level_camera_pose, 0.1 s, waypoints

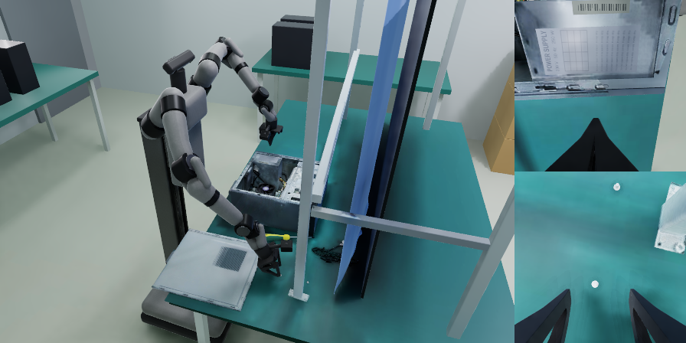R 78 1112 976, 52 85 -7, -10 -2 -99, 47. L 65 937 1615, -2 100 0, -94 -2 35, 0. Camera 1153, 0 56 83, 100 0 0
R520778494552585493490498401047 L516734654498600500406498535000

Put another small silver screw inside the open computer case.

R521780495552585494491499400047 L516734654498600500406498534000
